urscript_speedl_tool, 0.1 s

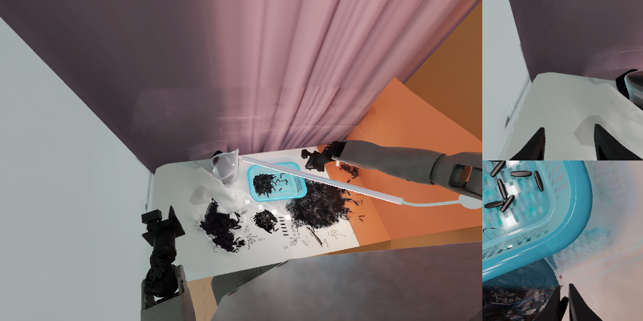R 376 826 460, -35 93 10, 26 0 96, 7. L -251 584 151, -31 38 87, 94 0 34, 39. Base. Head -26 58. Camera 915, 1 85 52, 100 -1 0

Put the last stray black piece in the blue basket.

speedl(in_tool([0.039, -0.005, 0.006, 0.13, -0.23, -0.91]), a=5) # right
rq_move(247) # right
speedl(in_tool([0.000, 0.000, 0.000, 0.00, 0.00, 0.00]), a=5) # left
rq_move(142) # left
set_base([0.000, 0.000, 0.00])
set_head([0.00, 0.00])
